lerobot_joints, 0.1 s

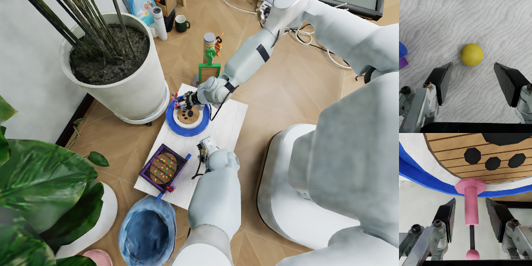R joints 10 48 -77 96 -73 4 -46, 595 -144 273, 68 7 -73, -9 100 0, 38. L joints 134 67 -63 -116 -122 9 -26, 373 43 268, 23 -25 -94, -72 -69 1, 51. Camera 357 189 1068, 10 -27 -96, -94 -33 0
{"right_j1.pos": 10.4, "right_j2.pos": 48.0, "right_j3.pos": -76.5, "right_j4.pos": 96.4, "right_j5.pos": -73.2, "right_j6.pos": 4.1, "right_j7.pos": -46.3, "right_grip.pos": 38, "left_j1.pos": 134.0, "left_j2.pos": 66.6, "left_j3.pos": -62.7, "left_j4.pos": -116.3, "left_j5.pos": -122.2, "left_j6.pos": 8.5, "left_j7.pos": -26.1, "left_grip.pos": 52}

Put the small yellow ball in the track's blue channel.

{"right_j1.pos": 10.7, "right_j2.pos": 47.8, "right_j3.pos": -76.5, "right_j4.pos": 96.7, "right_j5.pos": -73.1, "right_j6.pos": 4.6, "right_j7.pos": -46.4, "right_grip.pos": 40, "left_j1.pos": 137.3, "left_j2.pos": 68.3, "left_j3.pos": -62.8, "left_j4.pos": -113.1, "left_j5.pos": -121.2, "left_j6.pos": 7.3, "left_j7.pos": -25.8, "left_grip.pos": 52}
